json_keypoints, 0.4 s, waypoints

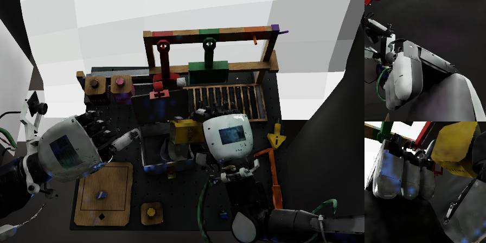R 465 -40 127, 32 88 -35, -80 5 -60, 47, tips 50 115 76, 54 44 81, 28 80 14, 41 79 -2, 54 79 -14. L 395 108 245, 2 -68 -73, 21 -71 67, 61, tips 37 -118 76, 38 -31 80, 23 -73 15, 37 -72 0, 53 -72 -12. Camera 147 -12 851, 43 0 -90, -4 -100 -2
{"right": {"points": [425.9, -145.2, 169.9, 491.7, -41.8, 147.3, 438.0, -38.1, 107.3], "thumb": [50.0, 115.0, 75.8], "index": [53.8, 43.8, 80.7], "middle": [27.6, 79.9, 14.2], "ring": [40.7, 78.9, -1.7], "little": [54.2, 78.8, -14.0]}, "left": {"points": [391.9, 190.3, 333.1, 403.1, 79.7, 272.5, 386.4, 137.2, 218.3], "thumb": [37.2, -118.0, 76.1], "index": [37.8, -31.4, 79.6], "middle": [23.3, -72.7, 15.0], "ring": [37.5, -72.4, 0.4], "little": [52.5, -72.2, -12.1]}}

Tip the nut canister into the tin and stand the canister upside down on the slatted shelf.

{"right": {"points": [426.3, -149.3, 165.2, 478.9, -47.7, 127.8, 464.0, -46.8, 114.5], "thumb": [50.0, 115.1, 75.8]}, "left": {"points": [391.8, 190.3, 333.1, 403.6, 77.5, 274.5, 385.7, 139.3, 216.2], "thumb": [37.2, -117.6, 76.1], "index": [37.8, -31.9, 79.5]}}
